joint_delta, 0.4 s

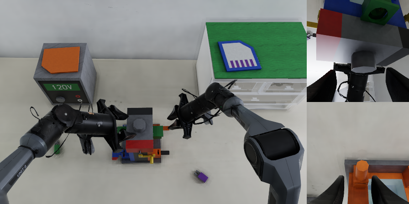R joints 15 124 -85 44 55 77, 389 -60 64, -3 57 -82, -100 -4 1, 31. L joints -17 88 -56 -51 45 -96, 312 84 195, 27 -64 -72, 92 39 0, 59. Camera 4 4 865, 51 0 -86, 1 -100 0

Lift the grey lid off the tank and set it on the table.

R500500500500500500499 L497506492493493497501
